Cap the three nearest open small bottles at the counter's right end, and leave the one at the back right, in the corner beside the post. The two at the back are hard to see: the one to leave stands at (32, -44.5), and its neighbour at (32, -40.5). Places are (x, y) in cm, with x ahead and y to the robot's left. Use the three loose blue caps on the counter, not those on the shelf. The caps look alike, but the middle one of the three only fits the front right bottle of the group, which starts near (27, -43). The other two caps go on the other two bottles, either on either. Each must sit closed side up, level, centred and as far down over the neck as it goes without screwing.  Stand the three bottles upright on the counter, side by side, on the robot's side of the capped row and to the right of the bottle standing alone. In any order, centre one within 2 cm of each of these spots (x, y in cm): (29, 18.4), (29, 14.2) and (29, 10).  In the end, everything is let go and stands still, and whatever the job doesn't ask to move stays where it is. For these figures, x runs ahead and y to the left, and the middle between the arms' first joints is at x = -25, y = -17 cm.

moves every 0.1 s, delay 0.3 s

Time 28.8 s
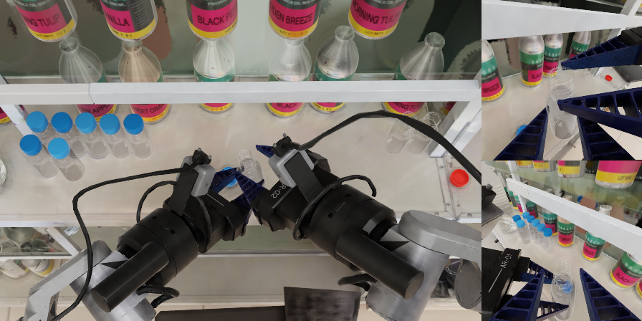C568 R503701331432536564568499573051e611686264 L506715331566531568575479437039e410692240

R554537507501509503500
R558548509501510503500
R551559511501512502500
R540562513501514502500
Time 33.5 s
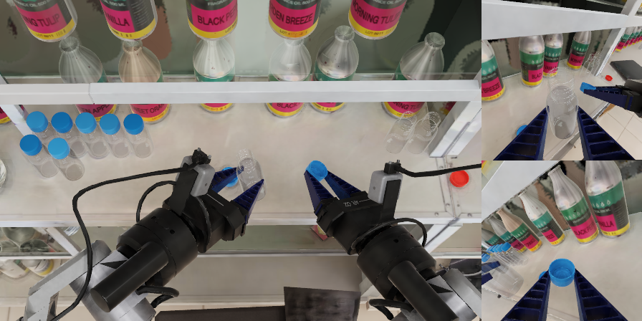C568 R528719334449523583572564527032e606714228 L506715331566531568575479437039e410692240

R472466489473501544490e461518494
R472477496472500543490e460515496
R472484502471500543490
R473492508469499542490
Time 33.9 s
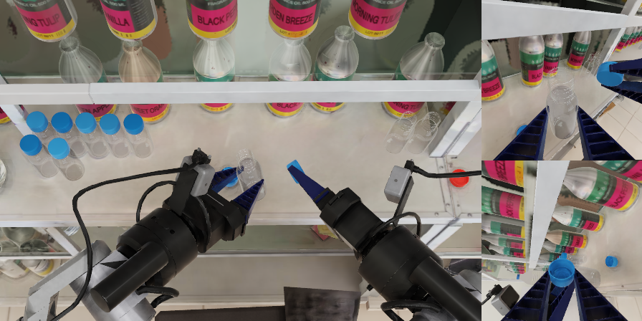C568 R516701328439515577516599493032e596718226 L506715331566531568575479437039e410692240

R472492510468498542490e471505506
R476494512470498536490e480501510
R476495510474496531490
R480494507483496522490 L505498497
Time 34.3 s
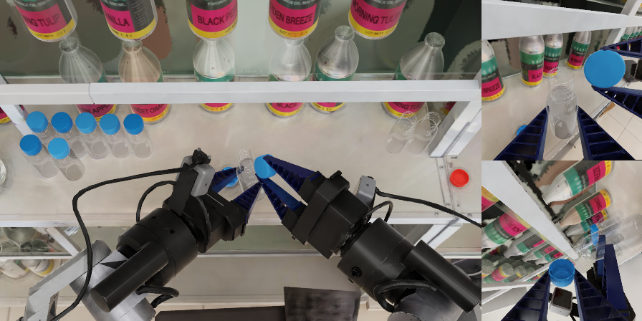C568 R506696330431505572456576452031e582722226 L506715331566531568575479437039e410692240

R486496506489498514490 L507498495500502499461
R491496503495499507490e503498508 L508497494500502499461
R493495501e508498508 L510497493500503499461
R494495499 L511497493500503499490
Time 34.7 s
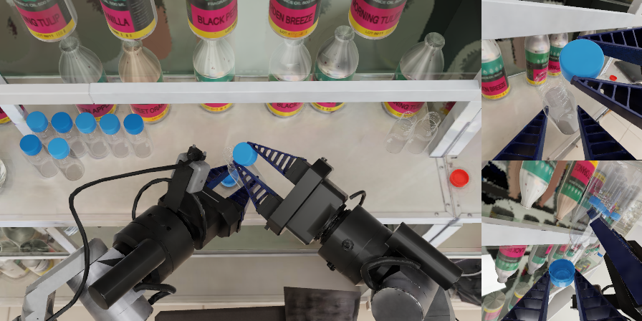C568 R500696333428501569439545435031e576723228 L504716333564532570576480439040e410692240

R495496499 L510498493
R497498500 L503498498
R497498500
R497498500
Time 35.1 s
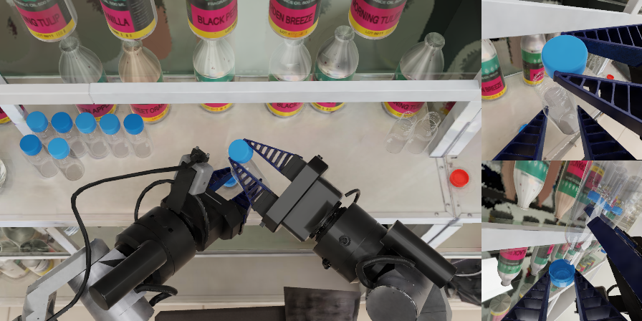C568 R499695333427500569437540433032e578722229 L506715331566532568575479437040e410692240

R498498500
R498498500
R498505497
R498513494
R499517495e521498500
R499515498e524496505
R500514500 L500498501
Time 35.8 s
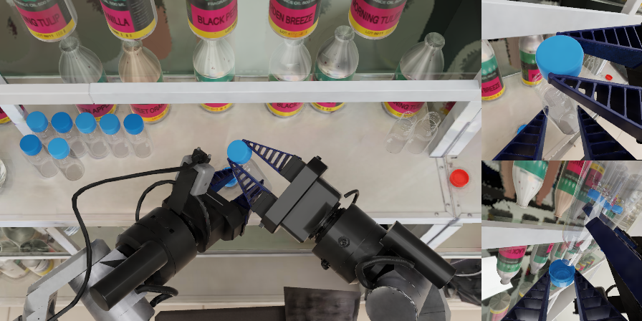C568 R498696332427499569437541434032e579722229 L506715331566532568575479437040e410692240

R501513502 L500497502
R503513504495499500490 L500496502
R504513506492500503490e509497505 L500496502
R505512506487500508490e505498502 L501495502
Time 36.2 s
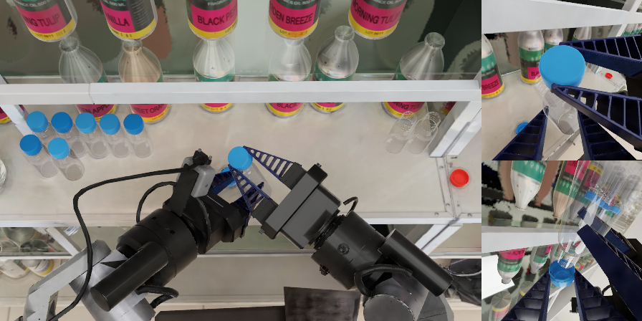C568 R499697332427497568436540434031e585721230 L506716330566533568575479437040e410692240

R504512506484500511490 L501495502
R504513505483501512490 L501495501
R504514503483501512490 L501495501
R503516501489501507490e506499498 L502495501
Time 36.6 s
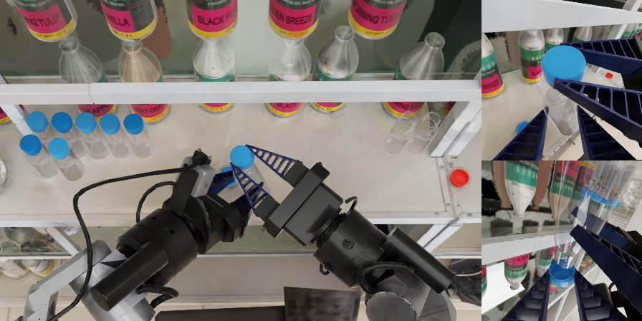C568 R499698333426498567434520428031e586721230 L506716331566533568575479437040e410692240

R501518499494500501490e514497501 L501495501
R500519498497500497490 L501495501
R499519498498500497490 L501493502
R500518498498500498490e510498501 L501492503
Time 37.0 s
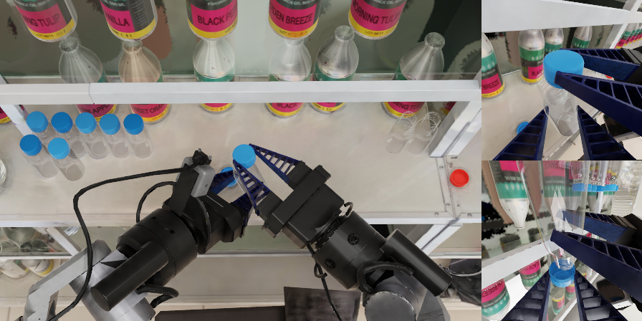C568 R500699333427497569431500427031e585721228 L506717330566533567575479437040e410692240

R500518498497499498490e510497502 L501492502
R499517499498499496490 L501491503
R498516500498499497490 L501490504
R498516500498499497490 L501489504503500499490
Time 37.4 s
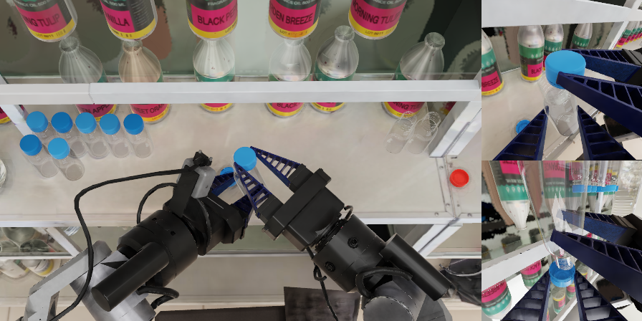C568 R501700332428496569431499428032e587721229 L506718330566534567575479437040e410692240

R499515500498499497490 L501489503503500499490
R499515500498499497490 L501489503503500498490
R499515500498500497490 L502489503503500498490
R499515500498500497490 L502488504503500498490
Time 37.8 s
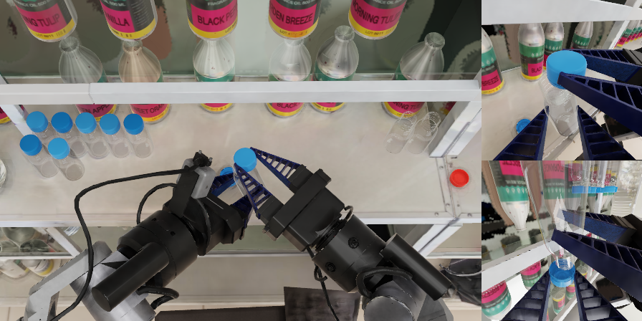C568 R501700332427496569431500427032e588721229 L506718330566534567575479438039e410692240

R499515500497500497490 L502488503
R500515500497499497490 L502489503
R500515500498499497490 L503489503
R500515500498500497490 L503489503
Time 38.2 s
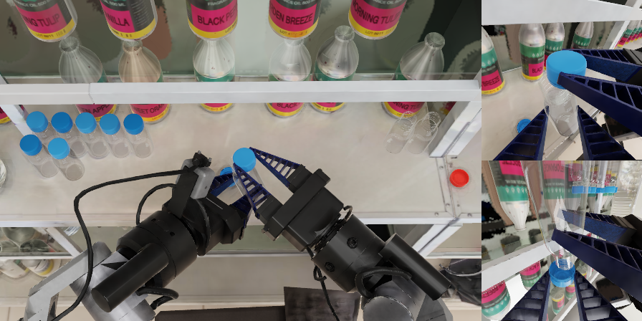C568 R500700332427496569431500427032e588721229 L505718330565534568575479438039e410692240

R499515500498500497490 L502489503
R500515500498500498490 L502489503
R500515499497499498490 L503489502
R500516499497499497490 L503489502
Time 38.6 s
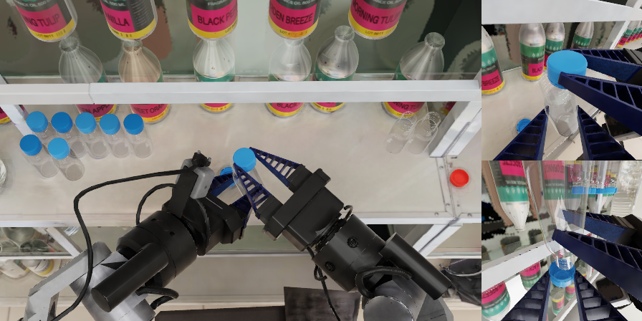C568 R500700333427497569431500427032e588721229 L505718330565534568575479438039e410692240

R499516499498499497490 L502489502
R499515500498500497490 L502489503
R499515500498500497490 L502489503
R500515500498499497490 L503489503
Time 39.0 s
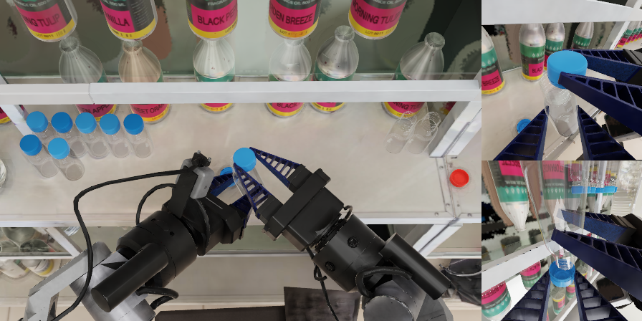C568 R500700332427496569431500427032e588721229 L506718330565534568575479438039e410692240

R500515499497499497490 L503489502
R499515500498500497490 L502489503
R499515500498500497490 L502489503
R500515500497500498490 L503489502
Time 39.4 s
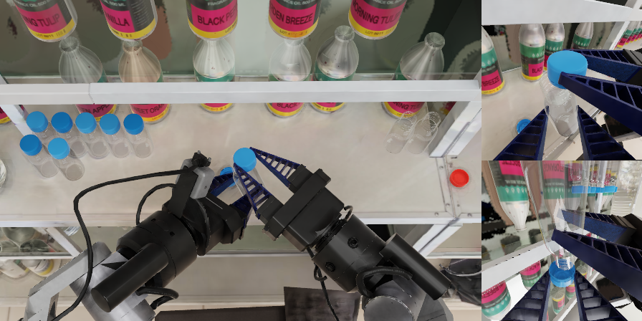C568 R500700332427496568432500427032e588721229 L505718330565534568575478438039e410692240

R500515499497500498490 L503489502
R500515499498499497490 L503489502
R500515499498499497490 L503489502
R499515500498500497490 L503489502
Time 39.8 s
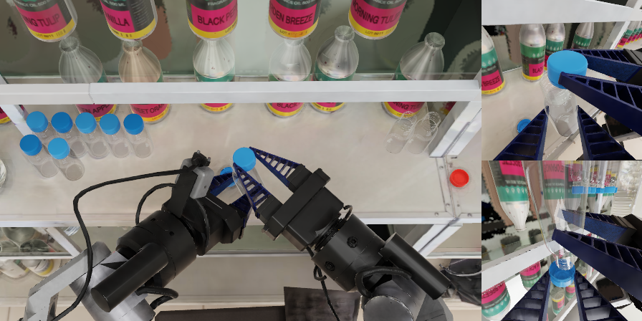C568 R500700333427496569431500427032e588721229 L505718330565534568575479438039e410692240

R499515500498500497490 L502489503
R499515500497499497490 L503489503
R500516499497499497490 L503490502
R500515499498500497490 L503489502
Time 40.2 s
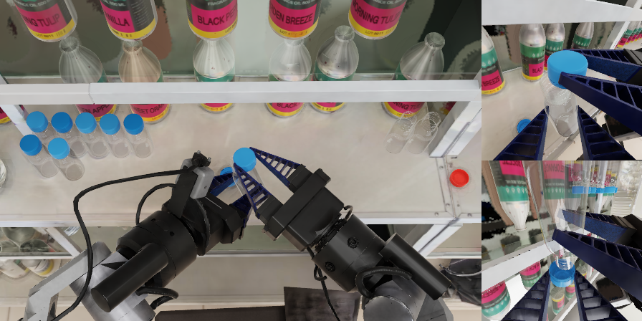C568 R500700332427496569431500427032e588721229 L505718330565534568575479438039e410692240

R500515499498500497490 L503489502
R500515499498500498490 L503489502
R500515499497499498490 L503489502
R499515500497499497490 L503489502
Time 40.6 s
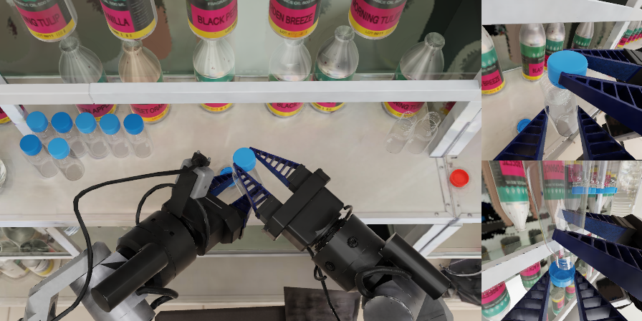C568 R500700332427497569431500427032e588721229 L505718330565534568575479438039e410692240

R499509501498499496490 L503489503
R498503501499500496490 L502490503
R497495502502500494490 L502490502
R496491502505500493490e500498509 L503492501
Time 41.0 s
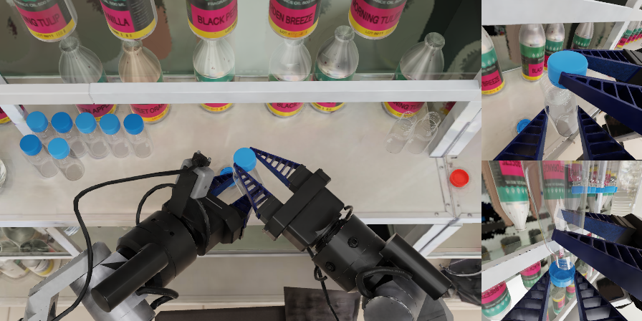C568 R500700332427497568432500427032e587721229 L505718330565534568575479438039e410692240

R495492501509499490490e508495513 L503495500
R494495499513499487490 L503498499
R494497498514499487490 L503500498
R494498497514499487490 L503501497
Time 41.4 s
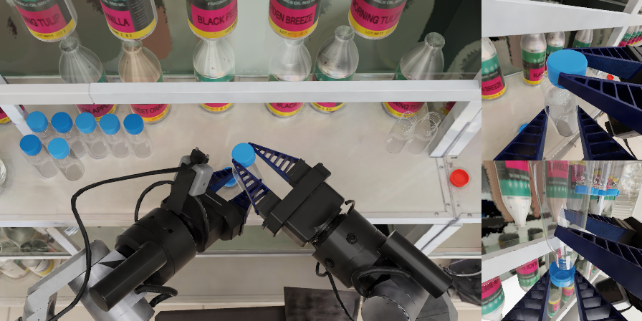C568 R500697333427500569432512428032e587721231 L505715332566531569575480437039e410692240

R495499497511499490490 L502502497
R495500498508500493490 L502502498
R496500499504500496490 L501503498
R497501499e503498504 L501503498
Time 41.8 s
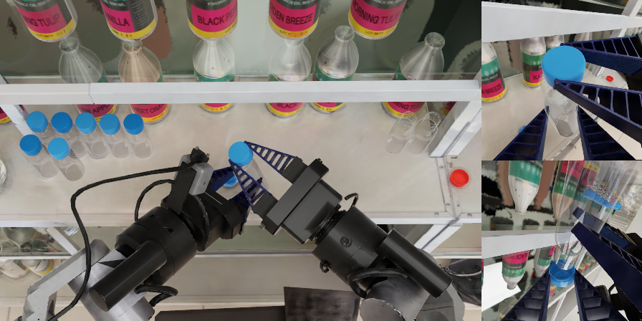C568 R499696333427500569436536432031e590719234 L506714331566530569575480437039e410692240

R497501499e504498504 L501503498
R497501499 L501503498
R498501499 L501503498
L501503499
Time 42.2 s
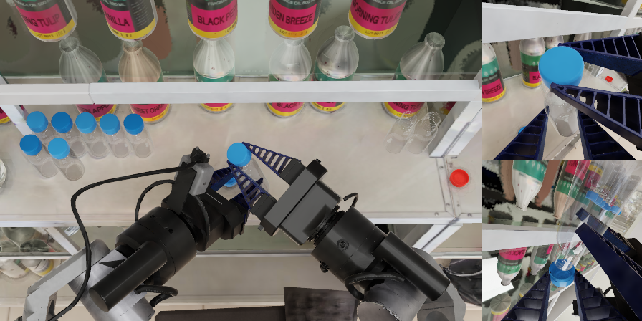C568 R498696332428500569437540434031e591719235 L506714331566530569575480437039e410692240

L500504499
L500503499
L500503499
L500503499
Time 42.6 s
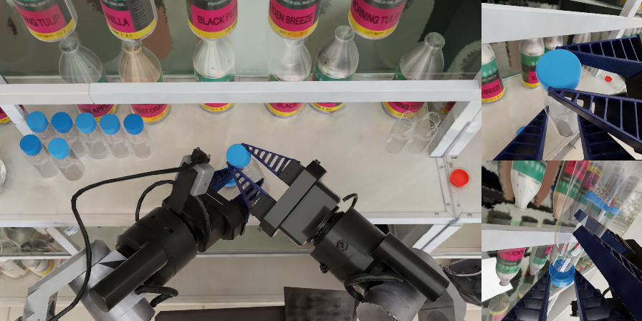C568 R498696332427500569437540433032e591718235 L506714331566530568575479437039e410692240

L499504500
L499504500
L499503500
L499503500
L499503500
L499503500
L499503500
L499503500
L499503500
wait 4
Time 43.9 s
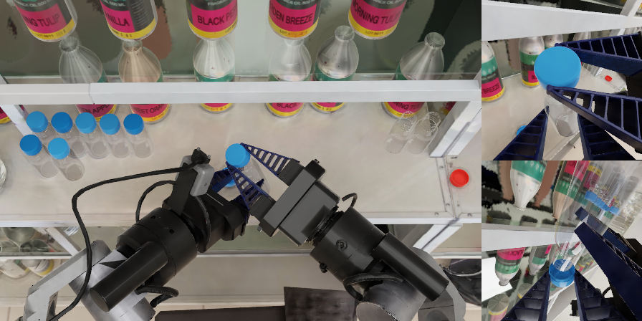C568 R498696332427500569437540433032e592718235 L506715331566531568575479437039e410692240

R502504500
R503507500
R503510500
R503511499
R504511501
R505511503 L500498501
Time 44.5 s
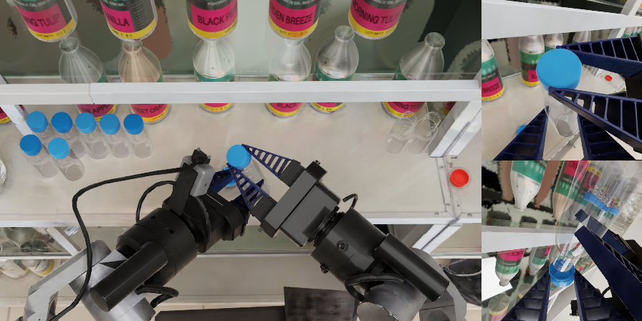C568 R498697332427499568437540433032e593718235 L506715331566531568575479437039e410692240

R506510505496500502490 L500497501
R507509506492500504490 L500496502
R507510506487501508490 L499496502
R507509506483501512490 L500495502
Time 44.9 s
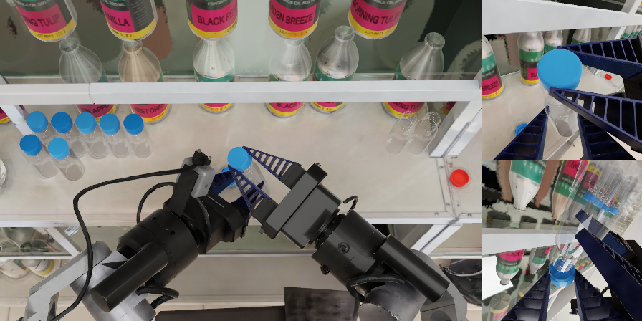C568 R499698332426498568437538432031e595717236 L506716331566532568575479437039e410692240

R507510504482501514490 L500495501
R506511503484501512490 L500495501
R505513501489502507490 L500495501
R504515499494501503490 L500496501
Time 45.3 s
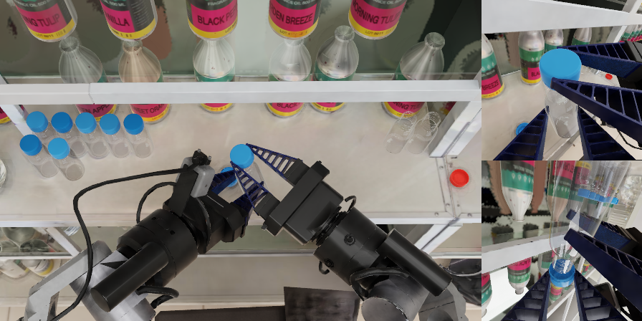C568 R500699333426498567433512427031e593718235 L506716331566532568575479437039e410692240

R504517498497501500490 L500495502
R503519498 L500495502
R503518498497501498490 L499495503
R503517499497500498490 L499494503
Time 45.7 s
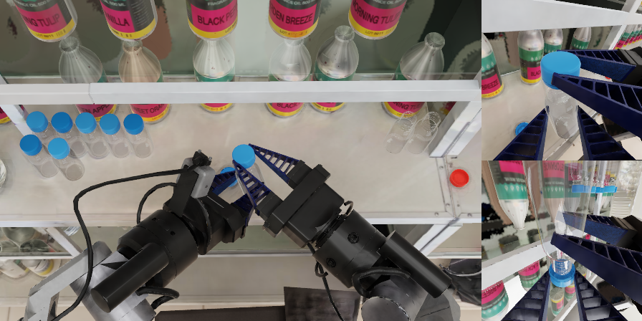C568 R500699333427497568432501427032e591719233 L506716330566532568575478437039e410692240

R503516499497500498490 L499493503
R502516499497500498490 L499493504
R502515500497500497490 L499492504
R502515500497500498490 L499492504
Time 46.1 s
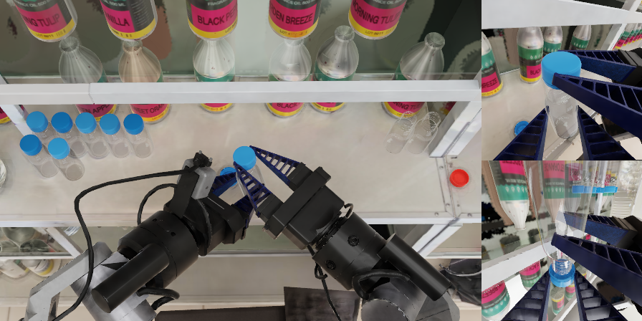C568 R500700333427496568432500427032e592719232 L506717330566533567575478437039e410692240

R502515499498500498490 L499492504
R502515499498500498490 L499491504
R502515500498500497490 L499492504
R501515500497500497490 L499492504
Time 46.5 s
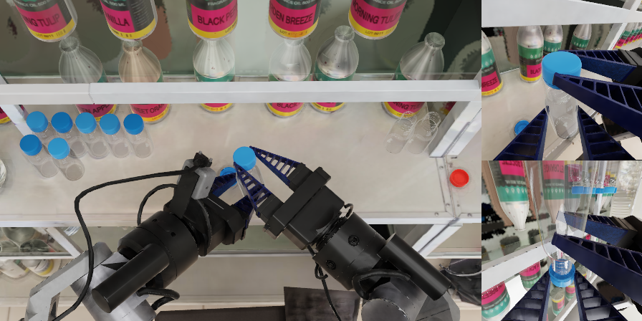C568 R500700333427496568432500427032e592719232 L506717330566533567575478437039e410692240

R501515500497500497490 L499492504
R502514500498500498490 L500491504
R502513499 L500490504
R502514500498500497490 L500491504
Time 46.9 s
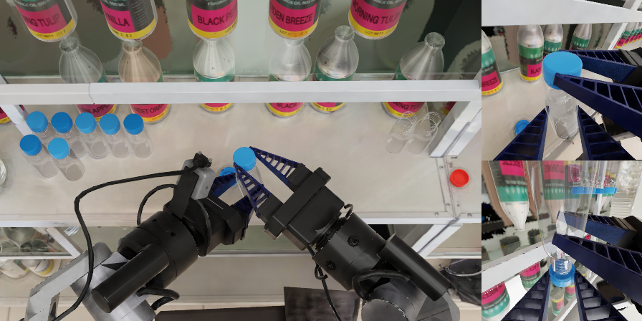C568 R500700333427497568432500427032e592719232 L506718330566533567575478438039e410692240

R502514500497500497490 L500492504
R502514500497500498490 L500492504
R502514500498500498490 L500491504
R502514499498500498490 L500491503
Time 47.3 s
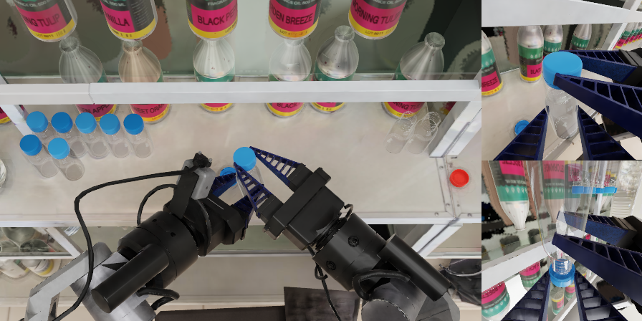C568 R500700333427497568432500427032e592719232 L506717330566533567575478437039e410692240

R502515500498500497490 L500492504
R502515500497500497490 L500492504
R502515500497500497490 L500492503
R502514500498500498490 L500492503
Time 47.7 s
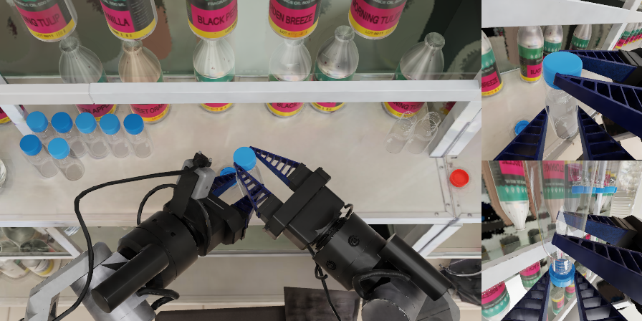C568 R500700333427496568432500427032e592719232 L506717330566533567575478437039e410692240

R502514499498500498490 L500491503
R502515500497500497490 L500492503
R502515500497500497490 L500492504
R502514500498501498490 L500492503
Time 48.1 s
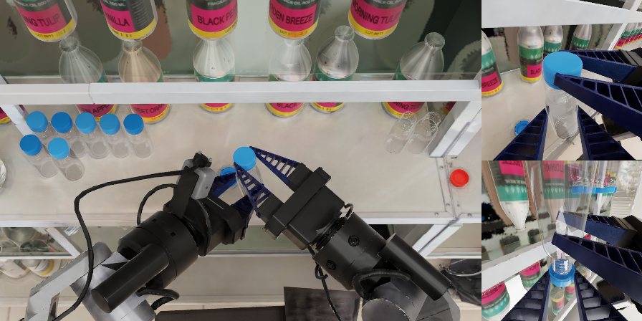C568 R500700333427496568432500427032e592719232 L506717330566533568575478437039e410692240

R502514499498501498490 L500492503
R502515499497500498490 L500492503
R503516499497500498490 L501493503
R503516499497500498490 L501493503
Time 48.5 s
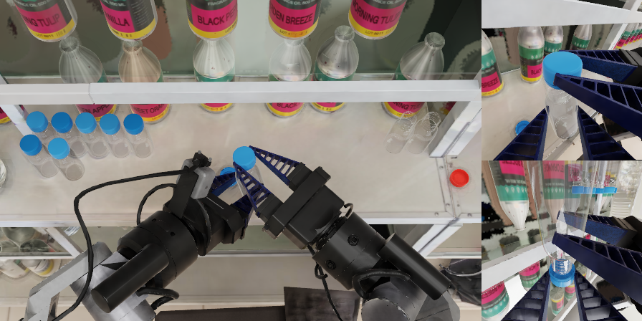C568 R500700333427496568432501427032e592719232 L506717330566533568575478437039e410692240

R502515499497500497490 L500493503
R502515499497500497490 L500493503
R502515499498500498490 L500493503
R503515499498500498490 L501492503
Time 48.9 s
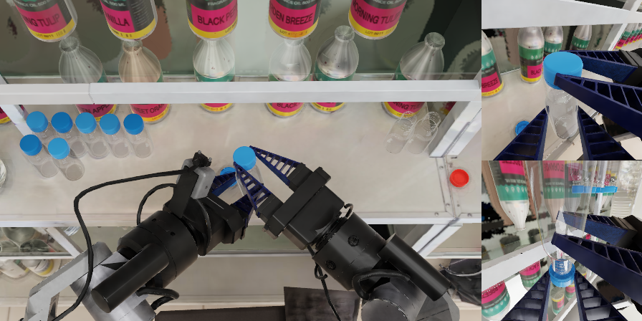C568 R500700333427497568432500427032e592719232 L506717330566533568575478437039e410692240

R502516499497500498490 L500493503
R502516500497500497490 L500493503
R502516500497500497490 L500493503
R502515500497500497490 L500493503
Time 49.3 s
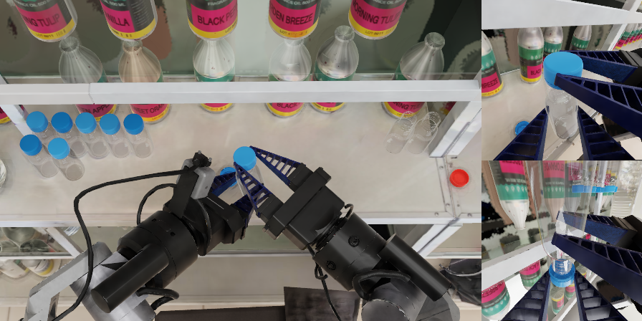C568 R500700333427496568432500427032e592719232 L506717330566532568575478437039e410692240

R502515500497500498490 L500493503
R501509500498500497490 L501492503
R500502501499500496490 L501492503
R499495501502500495490 L501492503
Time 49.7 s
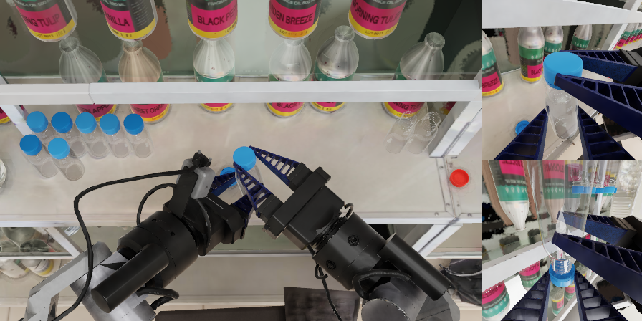C568 R500700333427497568432500427032e591719232 L506717330566533568575478437039e410692240

R499490501505501494490 L501494501
R497491500509500491490 L501496501
R496492499512500489490
R497495498514500488490 L501502499
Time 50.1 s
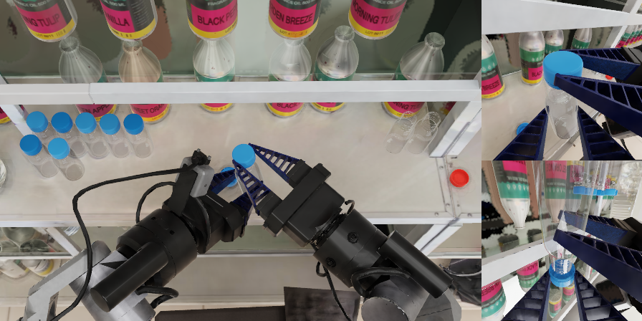C568 R500698333427500568432508427032e590719233 L506715331566531568575479437039e410692240

R497496497514500488490 L501503498
R498497497511500490490 L501504498
R498496497508499493490 L501504498
R499497498504499497490e506497504 L500504498
